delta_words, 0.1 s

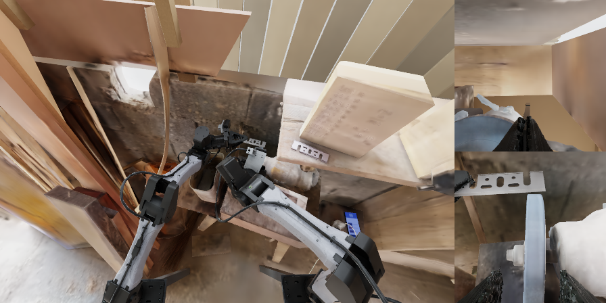R 109 608 297, 34 57 75, 92 -3 -39, 38. L 83 638 433, 99 -6 13, -6 -100 -1, 4. Camera 785, 1 87 50, 100 -1 0

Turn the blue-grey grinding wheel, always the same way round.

R right 3 up 4 away 36 tipaway 1 tipright 1 open 1 L down 11 away 5 tipnear 2 ccw 1 close 4
